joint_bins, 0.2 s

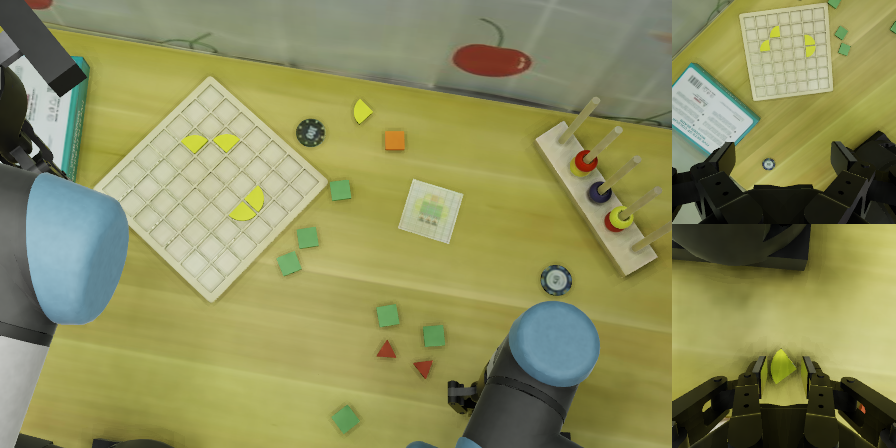R joints -201 -119 162 -123 -95 155, 165 -173 28, -20 -2 -98, -8 100 0, 32. L joints -188 -115 114 -89 -91 34, 325 314 331, 0 -2 -100, -67 -74 1, 85. Camera 138 15 1012, 23 3 -97, 13 -99 0

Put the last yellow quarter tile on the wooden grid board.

127 130 129 125 128 128 97 128 128 128 128 128 128 255
